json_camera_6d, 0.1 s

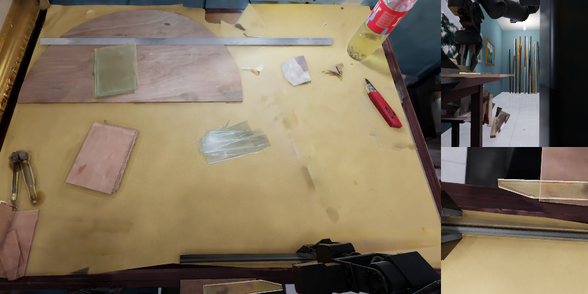R 199 262 497, -28 35 89, -8 -94 34, 20. L -88 371 480, 100 0 2, -2 34 94, 3. Camera 572, 2 -33 -94
{"right": {"position": [0.199, 0.262, 0.497], "rotation": [-0.956, -0.024, -0.292, -0.081, -0.936, 0.343], "gripper": 0.020}, "left": {"position": [-0.088, 0.371, 0.480], "rotation": [0.003, 0.942, -0.336, -0.021, 0.336, 0.942], "gripper": 0.003}}

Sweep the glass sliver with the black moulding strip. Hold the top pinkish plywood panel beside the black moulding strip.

{"right": {"position": [0.200, 0.254, 0.495], "rotation": [-0.957, -0.025, -0.290, -0.074, -0.942, 0.327], "gripper": 0.008}, "left": {"position": [-0.088, 0.371, 0.480], "rotation": [0.002, 0.942, -0.336, -0.021, 0.336, 0.942], "gripper": 0.000}}
